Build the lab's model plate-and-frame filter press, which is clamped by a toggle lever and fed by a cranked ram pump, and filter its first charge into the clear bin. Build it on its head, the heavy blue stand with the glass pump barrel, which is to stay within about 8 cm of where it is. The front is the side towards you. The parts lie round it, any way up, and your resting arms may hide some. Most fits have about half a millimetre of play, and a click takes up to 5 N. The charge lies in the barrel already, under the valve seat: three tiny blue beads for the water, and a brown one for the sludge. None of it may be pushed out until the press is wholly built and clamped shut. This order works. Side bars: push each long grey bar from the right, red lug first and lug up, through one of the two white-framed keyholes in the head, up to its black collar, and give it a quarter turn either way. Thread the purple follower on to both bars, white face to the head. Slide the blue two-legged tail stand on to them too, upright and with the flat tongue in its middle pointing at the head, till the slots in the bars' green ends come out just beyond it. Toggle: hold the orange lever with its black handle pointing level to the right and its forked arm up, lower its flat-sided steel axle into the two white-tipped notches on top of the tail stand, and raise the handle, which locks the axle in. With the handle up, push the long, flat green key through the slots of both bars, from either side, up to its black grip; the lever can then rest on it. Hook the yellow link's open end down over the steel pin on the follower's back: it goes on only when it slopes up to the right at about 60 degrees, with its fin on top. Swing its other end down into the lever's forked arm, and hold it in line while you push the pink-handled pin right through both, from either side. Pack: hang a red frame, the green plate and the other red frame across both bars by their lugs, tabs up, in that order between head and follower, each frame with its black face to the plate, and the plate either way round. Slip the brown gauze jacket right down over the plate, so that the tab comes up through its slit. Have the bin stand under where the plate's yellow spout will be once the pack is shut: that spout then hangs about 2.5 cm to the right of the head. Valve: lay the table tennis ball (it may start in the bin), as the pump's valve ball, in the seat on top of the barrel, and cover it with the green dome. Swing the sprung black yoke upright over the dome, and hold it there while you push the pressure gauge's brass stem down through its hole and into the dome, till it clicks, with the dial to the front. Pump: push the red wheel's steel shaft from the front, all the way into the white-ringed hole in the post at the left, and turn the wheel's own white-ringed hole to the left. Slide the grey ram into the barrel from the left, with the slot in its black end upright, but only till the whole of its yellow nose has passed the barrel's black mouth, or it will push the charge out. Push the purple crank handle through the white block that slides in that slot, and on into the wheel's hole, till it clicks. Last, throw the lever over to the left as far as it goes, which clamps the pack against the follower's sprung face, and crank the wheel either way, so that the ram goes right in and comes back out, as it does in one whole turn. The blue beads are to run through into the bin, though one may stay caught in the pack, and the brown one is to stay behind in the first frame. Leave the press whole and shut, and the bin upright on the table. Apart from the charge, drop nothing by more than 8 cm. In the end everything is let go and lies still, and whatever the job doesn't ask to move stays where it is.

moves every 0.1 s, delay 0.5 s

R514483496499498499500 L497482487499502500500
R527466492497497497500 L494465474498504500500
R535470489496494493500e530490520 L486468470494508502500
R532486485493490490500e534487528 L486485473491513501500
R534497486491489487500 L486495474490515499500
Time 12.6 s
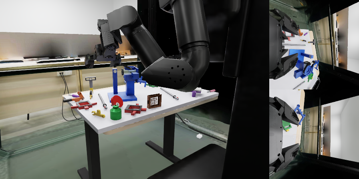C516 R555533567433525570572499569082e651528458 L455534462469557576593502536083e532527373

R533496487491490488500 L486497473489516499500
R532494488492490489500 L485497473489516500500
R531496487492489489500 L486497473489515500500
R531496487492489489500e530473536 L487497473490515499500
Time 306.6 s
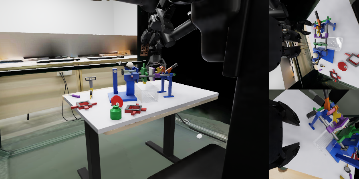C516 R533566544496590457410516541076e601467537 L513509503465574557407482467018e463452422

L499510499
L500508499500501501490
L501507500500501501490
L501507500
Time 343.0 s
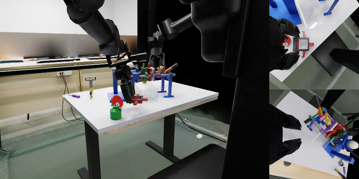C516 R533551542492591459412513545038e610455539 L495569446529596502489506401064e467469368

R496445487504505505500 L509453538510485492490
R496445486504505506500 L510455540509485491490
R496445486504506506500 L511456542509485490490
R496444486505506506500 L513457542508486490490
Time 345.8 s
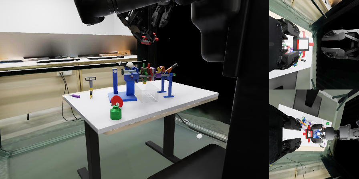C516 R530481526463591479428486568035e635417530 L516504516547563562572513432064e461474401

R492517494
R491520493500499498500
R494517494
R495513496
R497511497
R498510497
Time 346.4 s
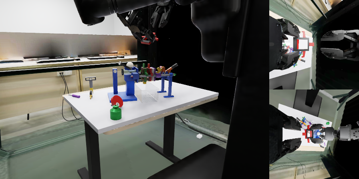C516 R529483525463591480428486568035e634417530 L516504516547562562572513432064e461475401

R498509498
R498509498
R498509498
R498509498
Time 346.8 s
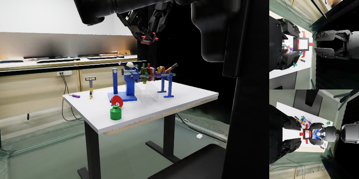C516 R526488523465591480427487567035e630418531 L516504516547562562572513432064e461475401

R499506498499499499465
R500503498499499499465
R500501499499500500474
R500501500499500500483
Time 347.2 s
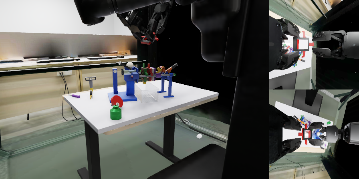C516 R525491523465591480427487568035e628419531 L516504516547562562572513432064e461475401

R500501500499500500483
R501501500500500500483
hold
hold
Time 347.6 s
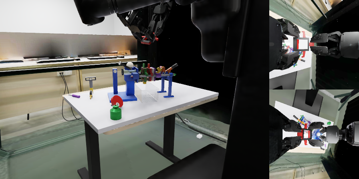C516 R524493522465592480427487567018e627420532 L516504516547562562572513432064e461475401

hold
hold
L500500500500500500514
L500500500500500500512
L500500500500500500510
L500500500500501500506
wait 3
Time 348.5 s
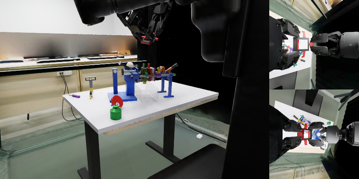C516 R524493522465592480427487567018e628420532 L516504516547562562572513432067e461475401

hold
L494492491
L487483483
L483477480
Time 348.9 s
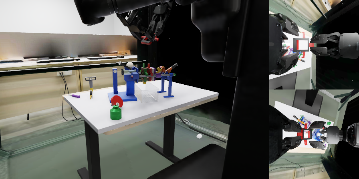C516 R524493522465592480427487567018e628420532 L515504517547562562572513432076e461474401

L483476480
R498498498502495501490 L485494477500500500489
R496497496504490502490 L487511475500501500489
R496497494505489502490 L489524471498501500490
R497498494506489502490 L489526471497501500495
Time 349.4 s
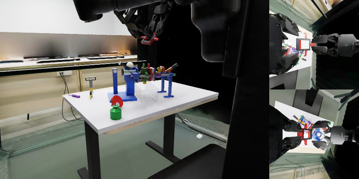C516 R525493522465592480427487567018e628420532 L512501512548563561572512431076e461472396

R497497494506488502490 L489527471497502500500
R496497494506488502490 L489526471
R496497494506488503490 L490526470498501500500
R497497493506488503490 L490526470497502500500
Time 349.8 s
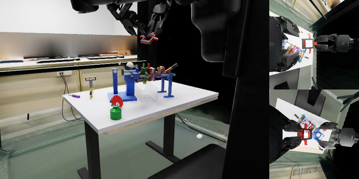C516 R523492522465592480422483560018e628420532 L506499503548562562571513431068e462467384

R497497494505488502490 L490527470497502499500
R497497495505488502490 L489526471497501499500
R496498495506488502490 L488527470497501500500
R496498495506489502490 L489525471
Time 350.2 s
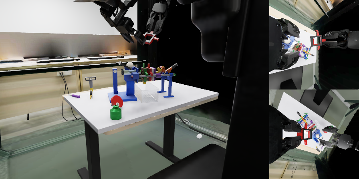C516 R522491520465592482414476545018e627419532 L502508492549563560570513429064e465462371

R496498494505489502490 L489526471497501499500
R496498494505488502490 L489526470497501499500
R496499495506488502490 L488525471497501499500e505486494
R496499495506488503490 L489525470497501499500e504487496
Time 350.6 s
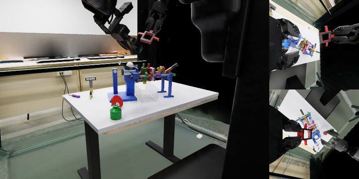C516 R520490518465592484409470527018e627419532 L498517481551565557567511427064e470456361

R496498494505488503490 L489525471497502500500
R496498494505489502490 L489525471
R496498496505489502490 L489525471498501500500
R495497494506488502490 L489525470497501499500
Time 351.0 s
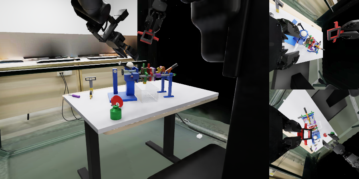C516 R519489516464592486407465509018e627419532 L493526470552566554566509425064e473451357

R495497495506488503490 L489525470497501499500
R495497494505488503490 L488525471
R495498495505489503490 L489525470498501500500
R495497495505489503490 L489524471498502500500
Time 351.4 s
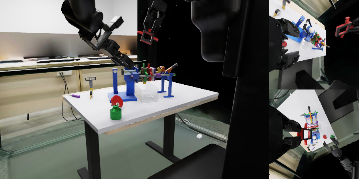C516 R517488514463592487408462491018e626420532 L489535459553567552564508424064e474448355

R495497493505488503490 L489524471498502499500
R494498494506488503490 L490524471498501499500
R494498494506488503490 L490525471497501500500
R494498494505488503490 L490524472497502500500
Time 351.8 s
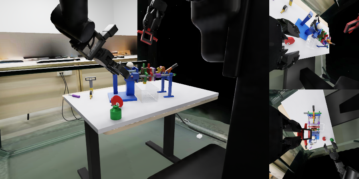C516 R516488513462592488412461472018e624420532 L484544448554568549563506422064e475448355

R494499494505488503490 L490524472
R495499494505489502490 L490524472498501499500
R495499493505489502490 L490525471
R494499494505488503490 L490524471498502499500
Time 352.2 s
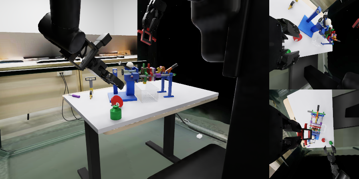C516 R514487511461591490420461455018e623420532 L479553437555569546561505421064e474451355

R495500494505488503490 L490524471498502500500
R494501493506486503490 L494515483
R493502491508483504490 L499507493
R493504491508482504490
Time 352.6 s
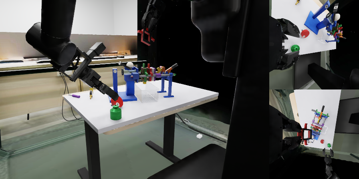C516 R513487509460591491430463439018e620420532 L475562426556570544559503419064e473456357

R493505491508483504490
R493507491508483504490
R493508490507482503490
R493511490507482503490e488501498
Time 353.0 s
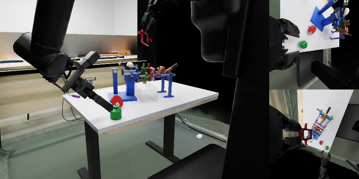C516 R511488507458590491445467424018e617421532 L471568417557571541557501418064e472461358

R493513490508483504490e490502499
R495518490508483503490
R496522488507482503490
R495527488507483503490
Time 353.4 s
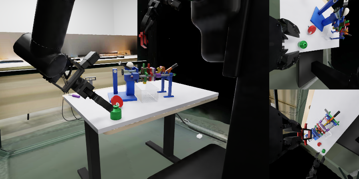C516 R508490504455589492468475409018e613422532 L471569417557571541557502418064e472461358

R496528488506485502490
R498523489504488501490
R499518492503491501490
R499515493502493501490
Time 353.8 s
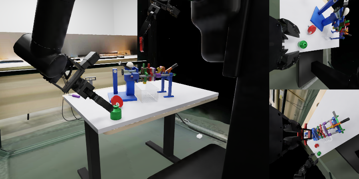C516 R505497502452587491492486401018e609424532 L472569417557571541557501418064e472461358

R499514492501494501490
R499511494501495501490
R499509495501496501490e498499499
R499507495501497501490e498498499
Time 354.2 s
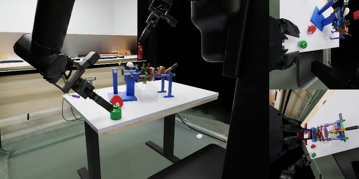C516 R504506500451587490511495401018e605429533 L472569417557571541557501418064e472461358

R501506497501497500490
R500505497501497500490
R500507497501497500490
R500508497
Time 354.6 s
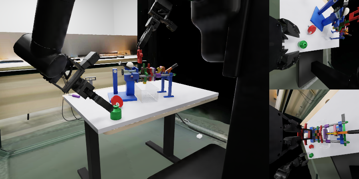C516 R503511498451586489518498402018e604432534 L472569417557571541557501418064e472461358

R501505497
R501502497
R500500497
R500500498
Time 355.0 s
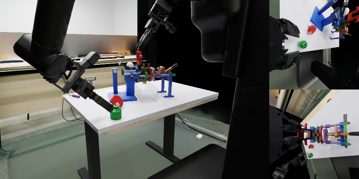C516 R502513498450586489522500402018e604432533 L472569417557571541557501418064e472461358

hold
R500500498
R500500498
hold
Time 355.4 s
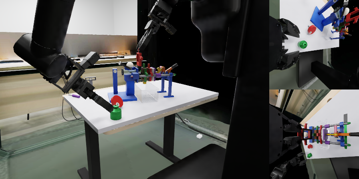C516 R502515497450586488523500403018e603433534 L472569417557571541557501418064e472461358

R500500498
R500500498
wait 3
R501514499501499500490
R502528499501498500490
R504535498
R503530498
R501524498
R501515500
R501512500
R500511501
R501512500
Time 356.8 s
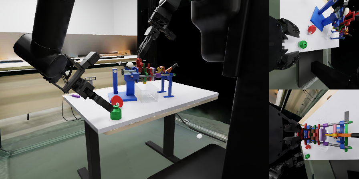C516 R503524497450586488525501403018e602437535 L472569417557571541557501418064e472461358

R501510500
R500509501
R500506501
R501506501
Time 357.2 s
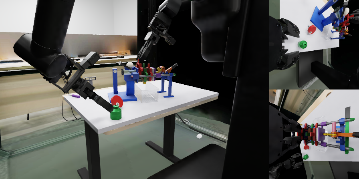C516 R503530496450586488525500403018e601441535 L472569417557571541557501418064e472461358

R500507501
R500508501
R500505501
R500502501
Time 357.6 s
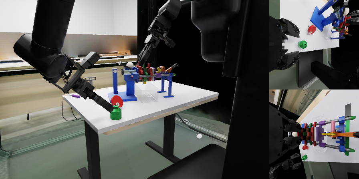C516 R503533496451586488525500403018e601443536 L472569417557571541557501418064e472461358

hold
hold
hold
hold
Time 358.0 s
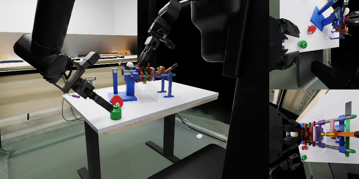C516 R503536496451586487525500403018e600444536 L472569417557571541557501418064e472462358

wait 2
R500501501 L507507504
R500501502 L512513508
L515514508500500498500
R500500501 L512511507
L509510505
L507508504
L506506503
L505505503
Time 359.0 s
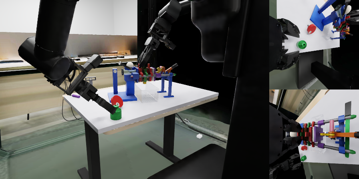C516 R503536497451586488525501403018e600445536 L474572419557571542557502418064e472463359

L505505502
L505505502
L504504502
L504504502
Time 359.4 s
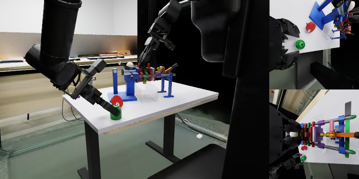C516 R503536497451586488525501403018e600445536 L477576421558570542558501418064e471466360

R500500500500500500514 L503502501500500500460
R500500500500500500510 L502501500499500500460
R500500500500500500508 L500500500499500500460
L500500500500500500460
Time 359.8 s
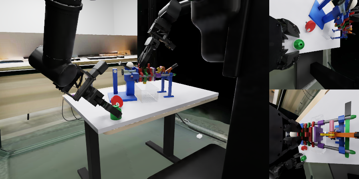C516 R503536497451586488525501403018e600445536 L479577422558570542558501418064e471467360

L500500500500500500460
L499500500500500500460
hold
hold
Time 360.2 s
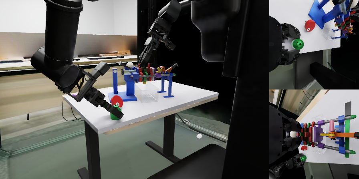C516 R503536497451586488525501403025e600445536 L480578423558570542558501418049e471467360

hold
hold
hold
R507487502 L500477503500502500490
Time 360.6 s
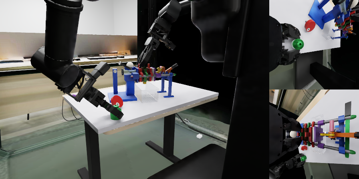C516 R503536497451586488525501403026e601444536 L480578423558570542558501418049e471466360

R515474504 L501454505500503500490
R518465504501499501540 L500444521501505501490
R517463502501499501540 L503448532501506501490
R519463502500499501540 L506452542502507501490
R519461504501499501530 L505454543502507501490
R511476502501500500519e515481496 L505460539502506501490
R502490499501499501511e504489497 L504466534502505501490
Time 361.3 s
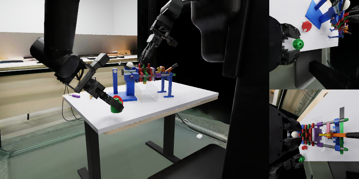C516 R507531498451586488524500403030e605441537 L481568423560570539555499417049e472460358

L504470530502504500490
L503480521502503500490
L503481521501503501490
L505478525500504501490
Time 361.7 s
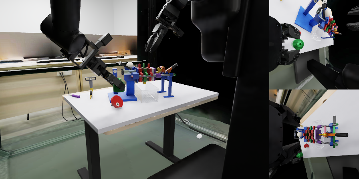C516 R514517500451586488524500403075e614434537 L483550437563570533547499412049e473454357

L506472532502505500490
L503481522502503500490
L503483523502503501490
L505481527501504501490
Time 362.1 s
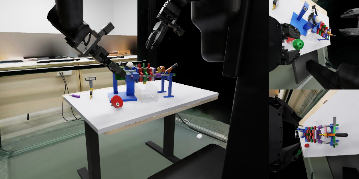C516 R514516500450586488525501403083e615432536 L484541447564570530543499410049e471455359

L507477535502505500490
L504484524501503500490
L503485524501503501490
L504484528501504501490
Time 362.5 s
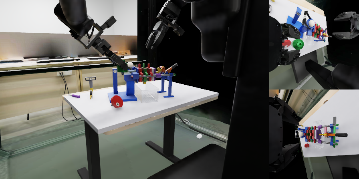C516 R515516500450586488525501403083e615432536 L486534456566570527539499408049e469459362

L507479536502504500490
L503486524
L503487525502503501490e497519524
L504488530501504501490e497522533
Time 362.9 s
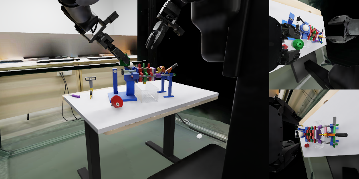C516 R515516500450586488525501403083e615432536 L488528465567570523534499406049e466466369

L508486535501504500490
L504490523
L502499517
L502508514501501500490
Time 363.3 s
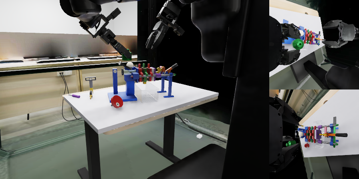C516 R515516500450586488525501403083e615432536 L489522476568571520529499404049e464473380

L503510514
L502508511
L501506509
L501504508
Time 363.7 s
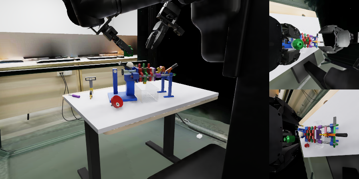C516 R515516500450586488525501403083e615432536 L491519487568571518525500403049e463479391

L501503507
L501503506
L501503506e498496506
L501503506500501500490e498495506
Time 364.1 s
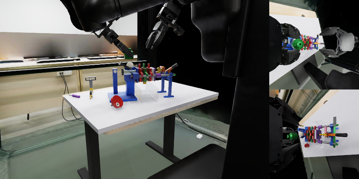C516 R515516500450586488525501403083e615432536 L492523491569570518525500403049e463481395

L501502505
L500500503
hold
hold
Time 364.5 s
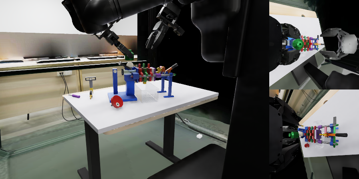C516 R515516500450586488525501403083e615432536 L493525493569570518524500403049e464482397

hold
L500505501
L501510501501501500490
L502513500
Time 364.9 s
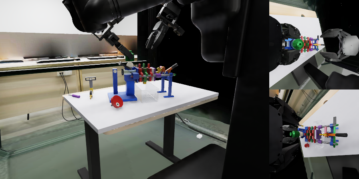C516 R515516500450586488525501403083e615432536 L493526494569570517524500403049e463482399

L502509500
L501507500
L501506501
L501507500
L501507500
